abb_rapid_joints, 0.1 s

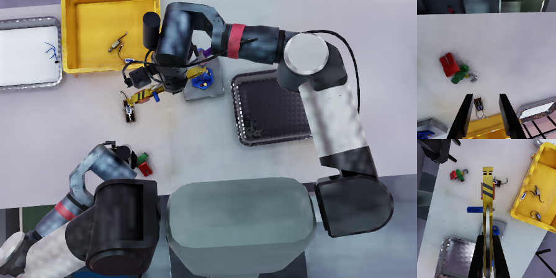R joints -113 -19 76 -67 -97 75 -126, 341 144 258, -7 20 -98, 93 36 1, 9. L joints 17 58 -11 -144 20 83 -130, 142 332 100, 16 17 -97, 8 98 19, 42. Camera 64 52 1138, 11 -1 -99, -8 -100 0
T_ROB_R: MoveAbsJ [-113.1,-18.7,76.2,-67.2,-97.1,74.8,-125.7], vmax, fine, tool0;
T_ROB_R: g_MoveTo 9.4;
T_ROB_L: MoveAbsJ [17.1,57.8,-10.8,-143.9,19.9,83.1,-130.1], vmax, fine, tool0;
T_ROB_L: g_MoveTo 41.5;

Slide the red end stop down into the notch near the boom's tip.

T_ROB_R: g_MoveTo 9.0;
T_ROB_L: MoveAbsJ [11.2,45.9,-8.9,-141.6,26.8,94.5,-138.0], vmax, fine, tool0;
T_ROB_L: g_MoveTo 41.4;
